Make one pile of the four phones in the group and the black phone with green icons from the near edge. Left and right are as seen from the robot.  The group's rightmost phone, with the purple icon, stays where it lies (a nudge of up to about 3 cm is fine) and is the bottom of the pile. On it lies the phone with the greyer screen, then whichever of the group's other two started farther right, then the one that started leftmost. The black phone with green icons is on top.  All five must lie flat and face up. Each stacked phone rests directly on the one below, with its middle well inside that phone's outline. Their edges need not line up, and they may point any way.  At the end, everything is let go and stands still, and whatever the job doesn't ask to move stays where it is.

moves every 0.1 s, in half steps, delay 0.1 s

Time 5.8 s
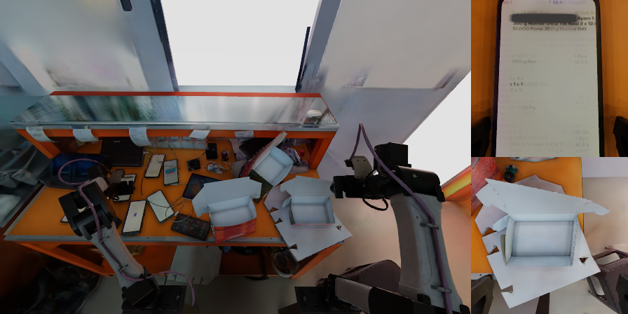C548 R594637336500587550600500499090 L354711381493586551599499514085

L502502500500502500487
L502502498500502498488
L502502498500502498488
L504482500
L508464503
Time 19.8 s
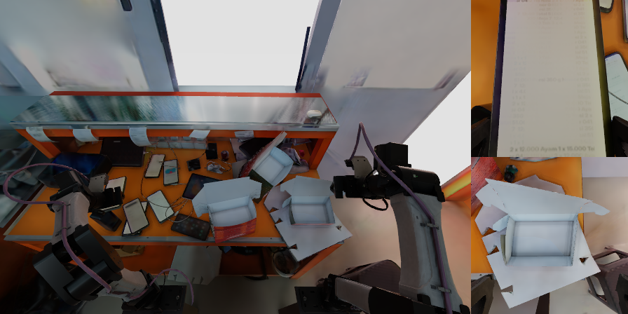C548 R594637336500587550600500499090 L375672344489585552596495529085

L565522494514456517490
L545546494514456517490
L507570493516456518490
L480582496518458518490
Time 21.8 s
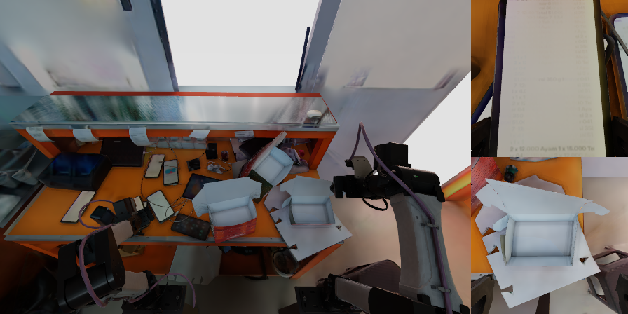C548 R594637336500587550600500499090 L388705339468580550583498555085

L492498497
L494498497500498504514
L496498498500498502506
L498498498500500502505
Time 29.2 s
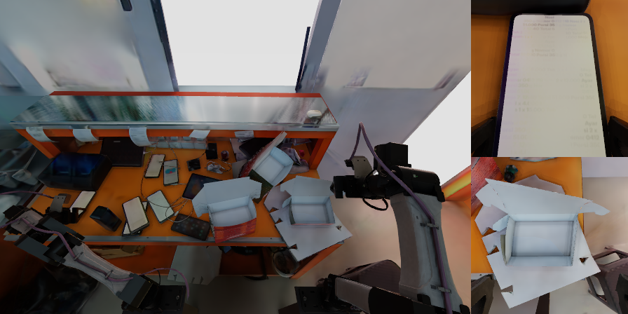C548 R594637336500587550600500499090 L307711353505570571600498495080

L502502500498500500487
L502502498498500500487
L503486486
L506472474
L525436472
L543400472
L555360473500494500490
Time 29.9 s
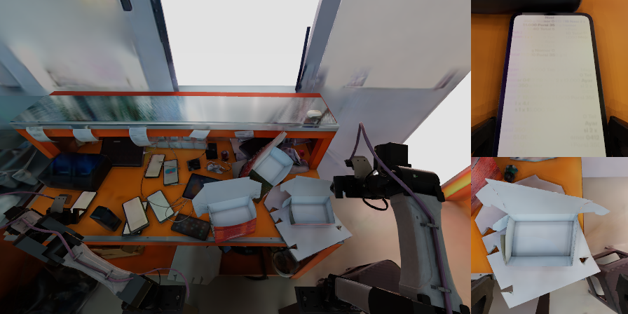C548 R594637336500587550600500499090 L310710352507571570600496494081

L556324479501490506490
L559304489505482513490
L562300498507474515490
L580322505507468513490
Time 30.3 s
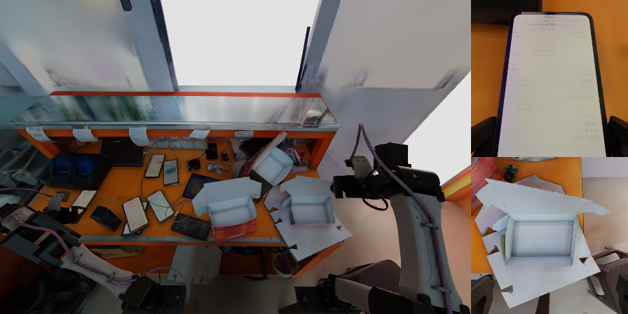C548 R594637336500587550600500499090 L321694346506573568600493499081

L589344514507464511490
L599372517507460511490
L599386515507456513490
L601404512509452513490
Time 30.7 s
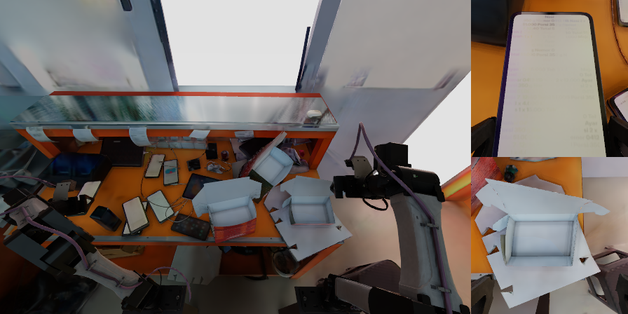C548 R594637336500587550600500499090 L341677347497575567599493512081

L599412511511448515490
L598426507512446517490
L594438503512444517490
L591452498514444517490
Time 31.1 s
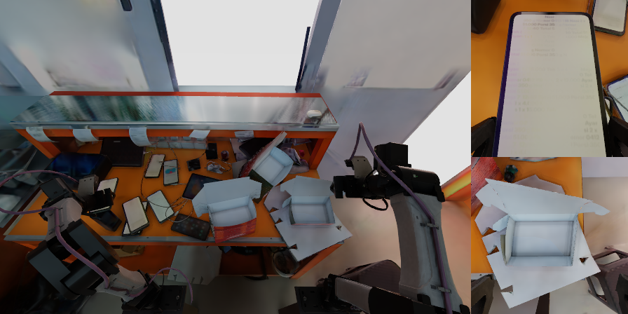C548 R594637336500587550600500499090 L365672347486577562596495528081

L587464494515444515490
L571490491517446516490
L557510489519448516490
L521542488521454516490
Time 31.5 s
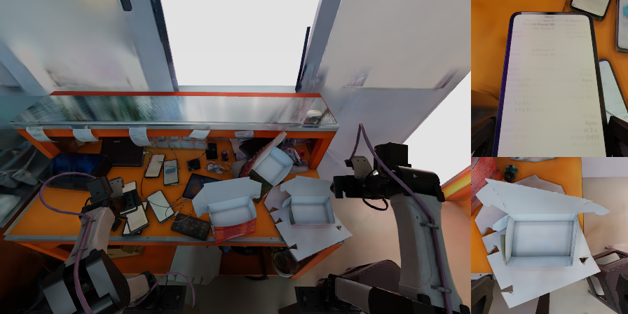C548 R594637336500587550600500499090 L388677345475579556591498542081

L493560491523462516490
L462554502529470517490
L444540515530476519490
L439518532532482519490
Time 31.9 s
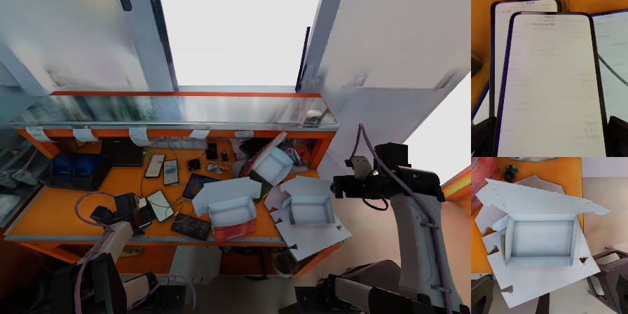C548 R594637336500587550600500499090 L394697337470581550586501551081

L435506534530484519490
L446502521523488514490
L457500512517490512490
L468498503509492511490
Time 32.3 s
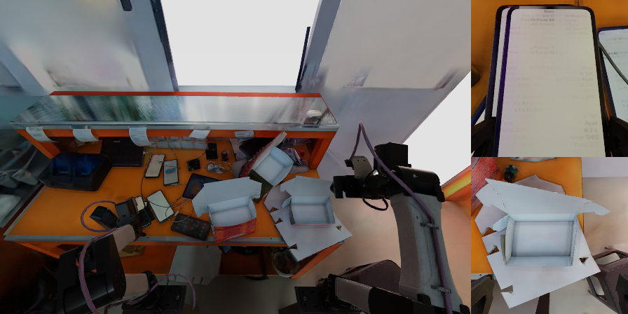C548 R594637336500587550600500499090 L389702341465574557584498555081

L476496500505494511490
L482496496501492506490
L483498492499492506490
L483498492499492506490
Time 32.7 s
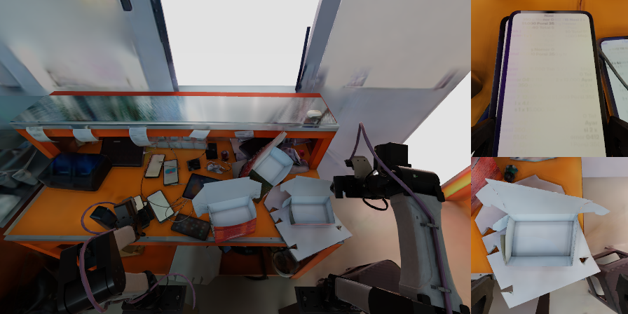C548 R594637336500587550600500499090 L387702342463572559584498555080

L483498492499492506490
L485498493500492504490
L485498493500492504490
L490498495500492504514
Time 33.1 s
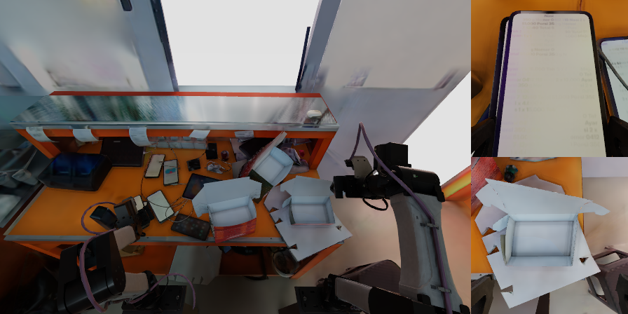C548 R594637336500587550600500499090 L387702342463571559584498555080

L496498498500494504510
L498476500500494504508
L499448506
L509422507497492494500
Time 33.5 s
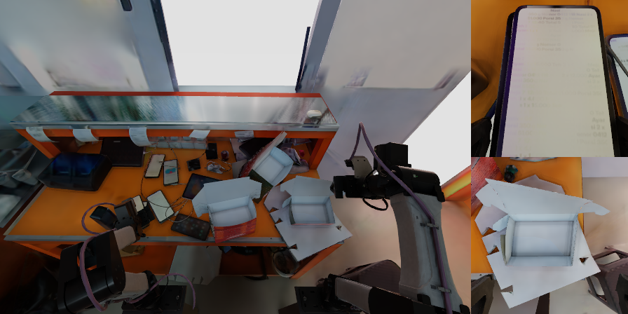C548 R594637336500587550600500499090 L386703340461572557582500557089

L519398512495488486500
L544410506488482475500
L569444488479478464500
L583484468470474455500
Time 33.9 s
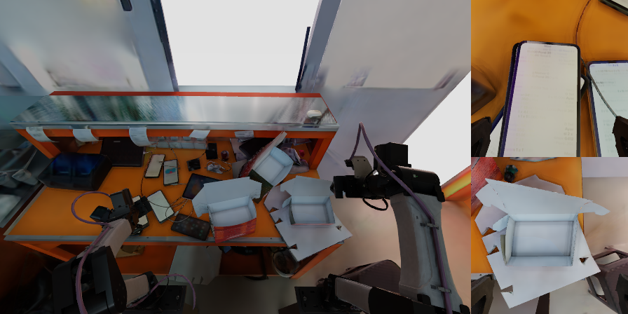C548 R594637336500587550600500499090 L389689344462575555580496560089

L584500458466470453500
L576502459468468453500
L576500463468468453500
L577496467470468451500
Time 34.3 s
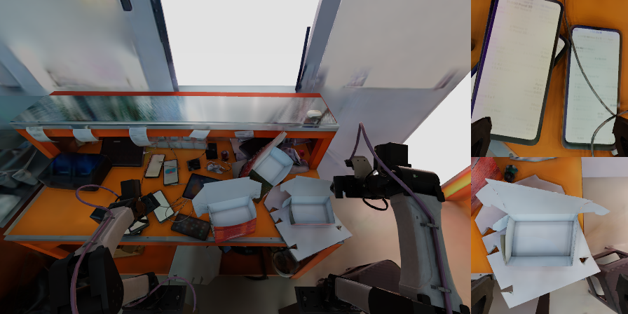C548 R594637336500587550600500499090 L400689341474588539571490570089

L579492471472470451500
L583494472472470451500
L585494472472472451500
L587494472472472451500
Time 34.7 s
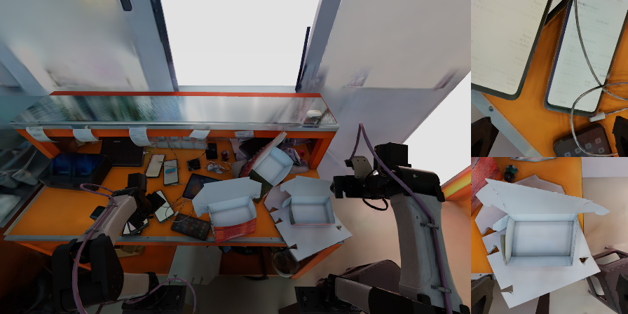C548 R594637336500587550600500499090 L410690338490597524558487580089

L589492474472472451500
L593494475472470451500
L597496475473472449500
L605500474472472451500
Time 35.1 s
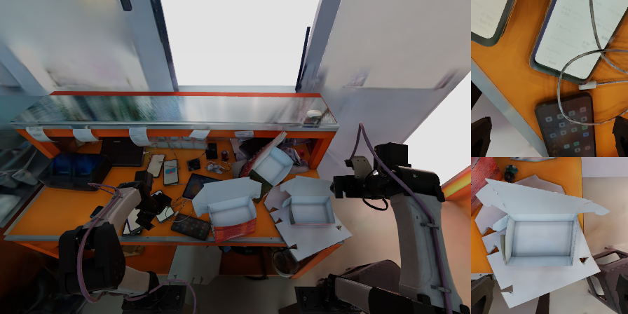C548 R594637336500587550600500499090 L421692336508599511545486588089

L613502472472472451500
L619512475479478464500
L619526473484484474500
L597540475489488485500
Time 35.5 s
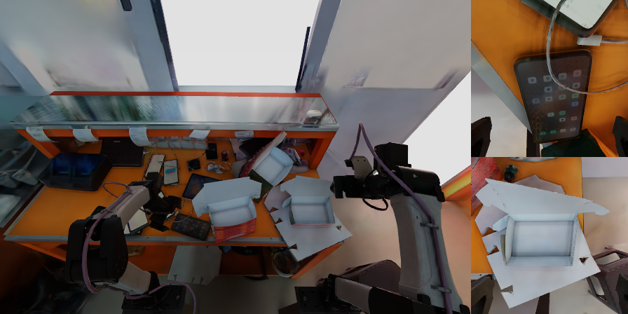C548 R594637336500587550600500499090 L436696333525597503534488593089

L570544484495490489500
L540536498499488494500
L524526504501490494500
L518510506500494496500
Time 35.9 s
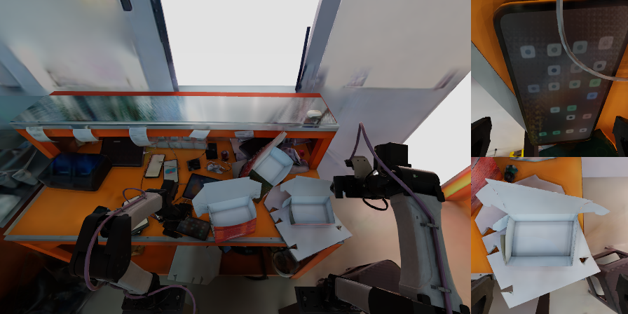C548 R594637336500587550600500499090 L445704330528596501531490595089

L516500501
L514494497
L513492493496498496500
L513492489494498495500
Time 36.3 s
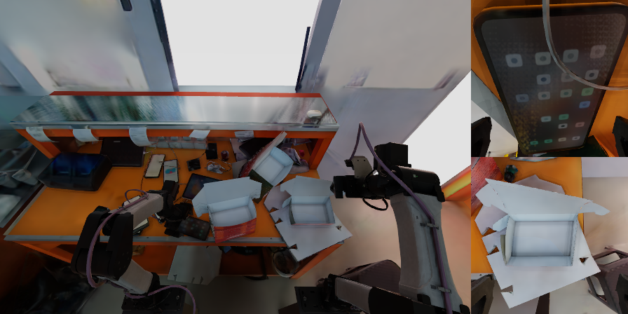C548 R594637336500587550600500499090 L446705332529596503529488595089

L511492489494500495500
L507494491
L505494494
L502494498
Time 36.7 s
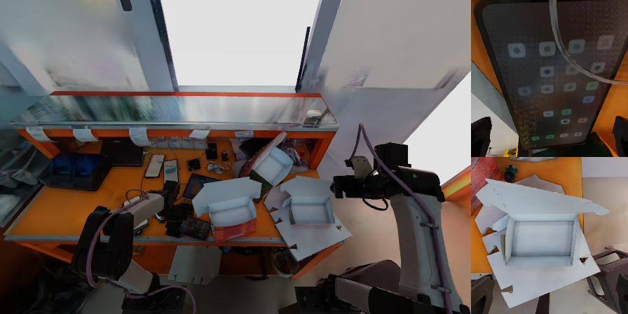C548 R594637336500587550600500499090 L447705331530595501529489595089

L502494502
L500494504
L499496506
L499496506
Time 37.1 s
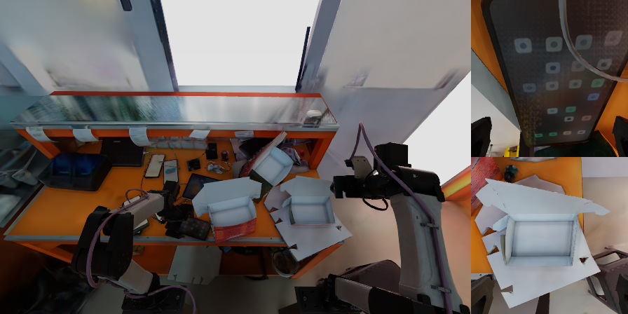C548 R594637336500587550600500499090 L447705330531595500529491595089

L500498504
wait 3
L506510503
L512520503502498500500
L512522503
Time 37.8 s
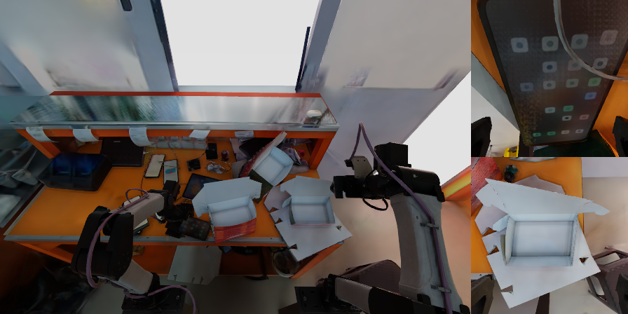C548 R594637336500587550600500499090 L448705331531595501529490595089

L506530501
L501536494
L499534492
L500526496
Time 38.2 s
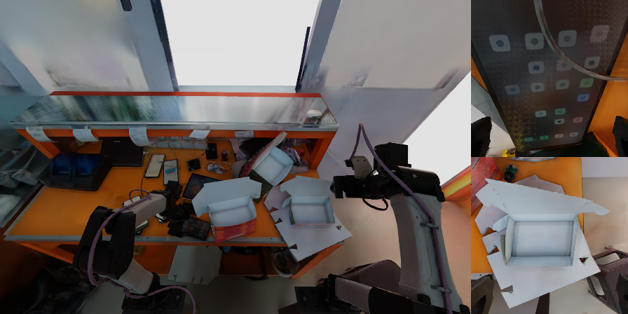C548 R594637336500587550600500499090 L449706332531595503528488595089

L502520500
L502518504
L501516506
L501514506492498503500
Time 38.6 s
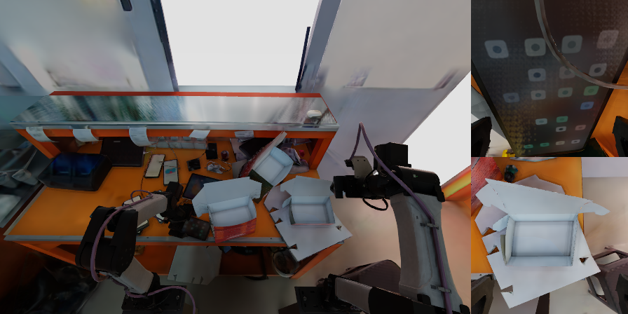C548 R594637336500587550600500499090 L449708332531595502528489595089

L501512506486498505500
L500514502481500506500
L497516494477500508500
L495514489483500508500
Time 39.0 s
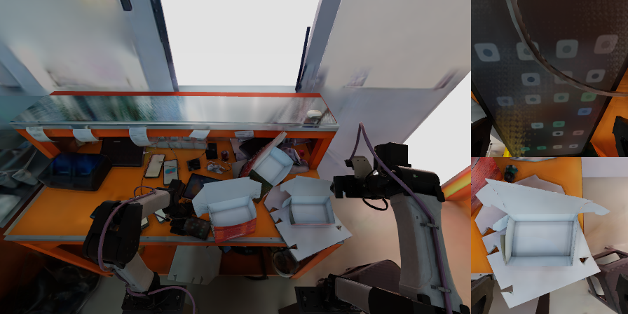C548 R594637336500587550600500499090 L450709334530595497528494596089

L495510489489498507500
L493508489493498505500
L493508489493498505500
L493508491493498505500
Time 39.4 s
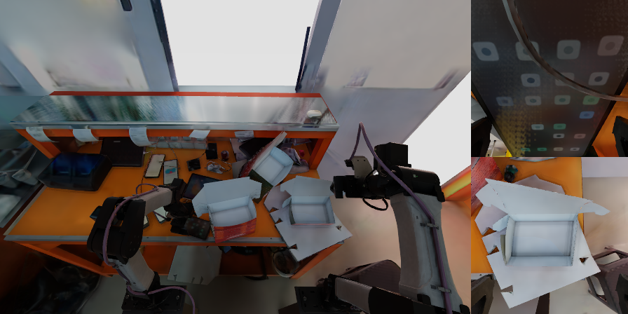C548 R594637336500587550600500499090 L450709334529595493529498596089

L493508491494498503500
L495508493496498504500
L497508494
L496506496
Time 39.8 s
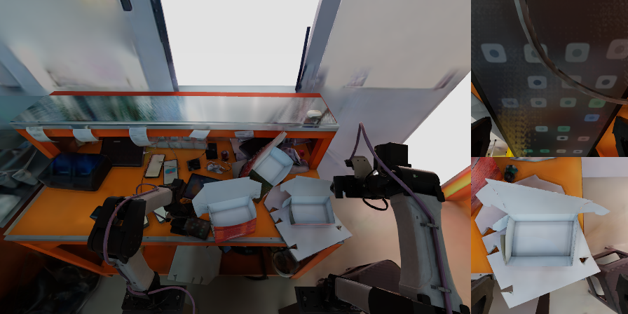C548 R594637336500587550600500499090 L450710333528596492528500596089

L498504496
L500504498
L500502498
hold
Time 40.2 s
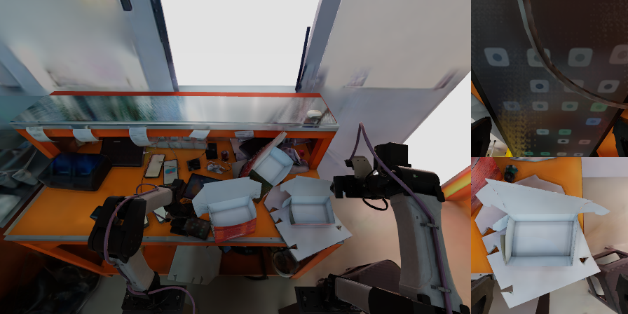C548 R594637336500587550600500499090 L450710333528596491528501596089

hold
hold
L500500498500502500480
L500500498500502500480
L500500498500502500487
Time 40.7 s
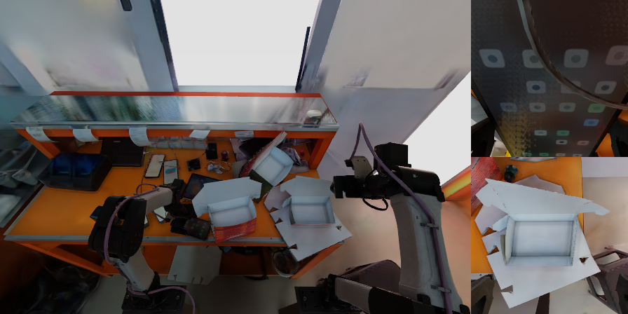C548 R594637336500587550600500499090 L450710333528596491528501596083

L500500498500502500487
L500500498500500500487
L494500477
L488500457
L479498424
L469498401
L464484414498502500490
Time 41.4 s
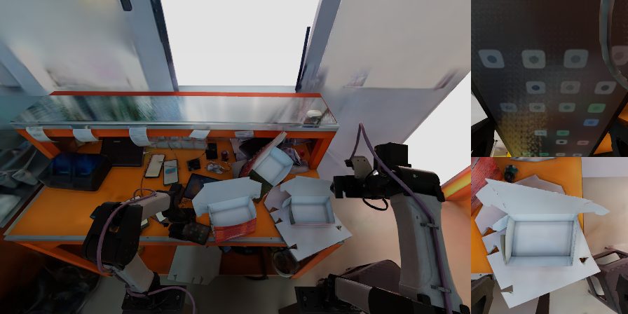C548 R594637336500587550600500499090 L449710325528596491528500596083

L458470436
L452444471502518500490
L449422491504536498490
L443420507504550498490
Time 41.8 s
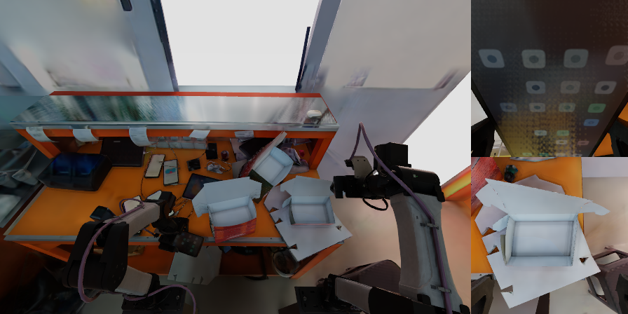C548 R594637336500587550600500499090 L442707315527596489530503595083

L438424518504556498490
L438442520500560498490
L440458518496562498490
L442470521496562498490
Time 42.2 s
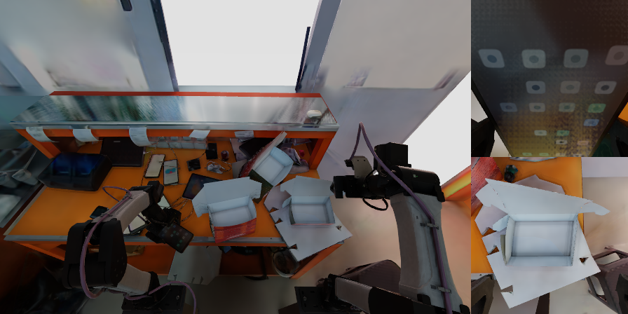C548 R594637336500587550600500499090 L432697320523596485552500585083

L443472525498562498490
L445474529498562498490
L445476533498562498490
L443478533498562498490
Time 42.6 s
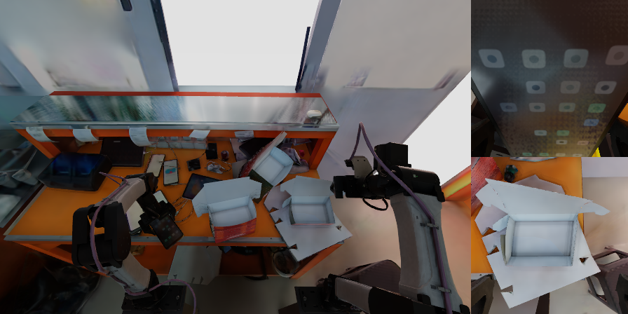C548 R594637336500587550600500499090 L424694326519596478574501567083

L441480531498560498490
L439480528498560498490
L437480530498560500490
L435480530498560500490
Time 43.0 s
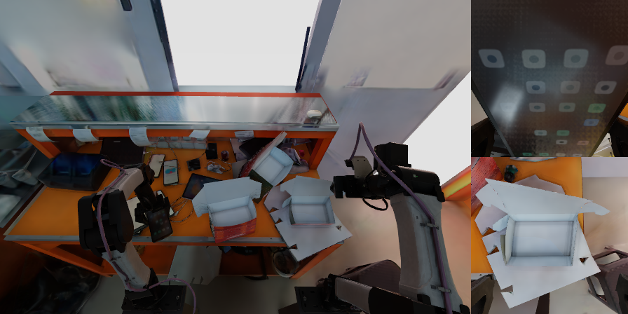C548 R594637336500587550600500499090 L416693333513596473590500544083

L433480530498560500490
L427482531498560500490
L423482531496560500490
L412484534496560500490
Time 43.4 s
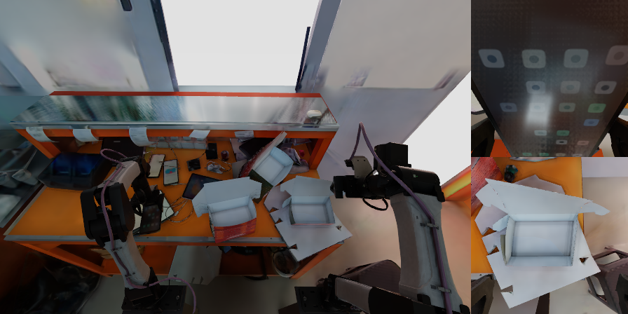C548 R594637336500587550600500499090 L407692340505596471599500517083

L404486535496560500490
L401496533496546500490
L399506529496532500490
L422524513496518500490
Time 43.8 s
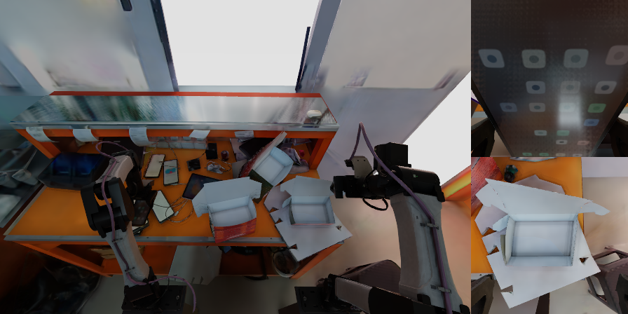C548 R594637336500587550600500499090 L393692348498596471600500492083

L444538501496512500490
L469534493498508500490
L480532498
L484520500
